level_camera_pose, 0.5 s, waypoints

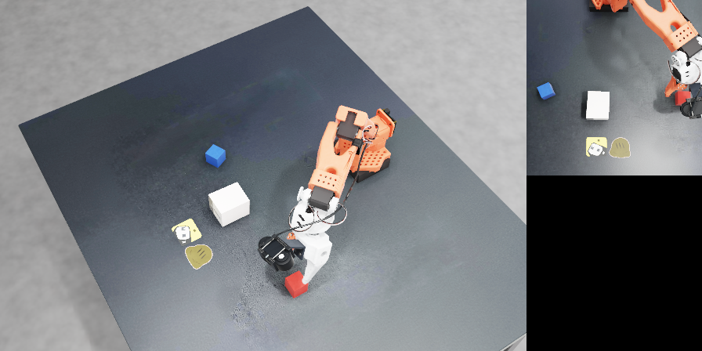R 62 989 513, -16 91 -37, 56 -23 -80, 55. Camera 1049, 0 81 59, 100 0 0
R515747378484591463556477420055

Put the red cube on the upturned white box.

R517748377486592464555477420054
